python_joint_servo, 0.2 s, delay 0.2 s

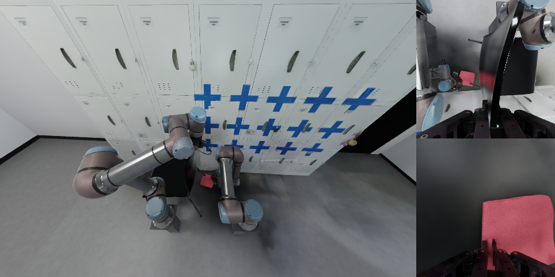R joints 92 -9 109 -197 -76 28, 469 -86 -387, 10 24 -97, 40 88 26, 9. L joints 21 -108 88 -66 -77 -65, 295 72 450, 19 15 -97, 4 99 16, 13. Camera -220 -28 1049, 71 1 -71, 2 -100 0
right.servo_j([1.607, -0.157, 1.909, -3.430, -1.330, 0.482])
right.gripper.move(0.009)
left.servo_j([0.365, -1.879, 1.538, -1.146, -1.343, -1.142])
left.gripper.move(0.013)

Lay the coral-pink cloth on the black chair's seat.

right.servo_j([1.555, -0.167, 1.989, -3.492, -1.325, 0.429])
right.gripper.move(0.000)
left.servo_j([0.366, -1.881, 1.543, -1.136, -1.344, -1.142])
left.gripper.move(0.000)
